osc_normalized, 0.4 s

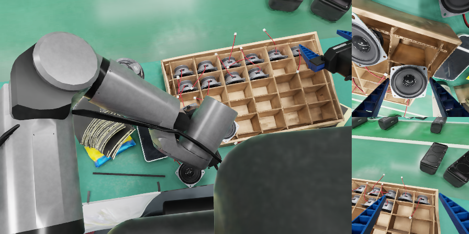R 431 -312 226, 75 23 -62, 29 -96 -1, 101. L 301 15 101, 32 -1 -95, -37 92 -13, 76. Camera 122 70 873, 23 -2 -97, -9 -100 0

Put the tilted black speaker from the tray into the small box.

[0.000, 0.000, 0.000, 0.000, 0.000, 0.000, -1.00, -0.002, 0.000, 0.003, 0.001, 0.000, -0.011, 0.00]
